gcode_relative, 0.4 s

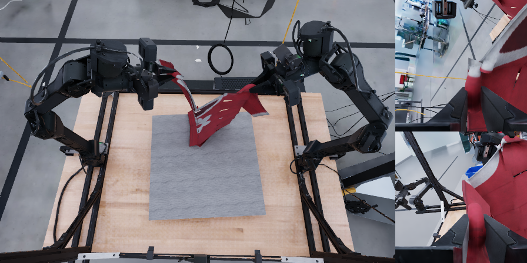R 78 -137 484, -30 92 -24, 92 22 -32, 12. L 118 88 490, 39 -85 -36, -46 17 -87, 12. Camera -296 7 1038, 40 1 -92, 2 -100 0

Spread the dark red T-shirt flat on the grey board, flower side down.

T1 G91 G1 X49.6 Y-14.4 Z18.9 A3.7 B-8.3 C-5.9 S0.0
T2 G91 G1 X6.8 Y12.7 Z17.7 A-8.1 B-4.0 C27.4 S0.0
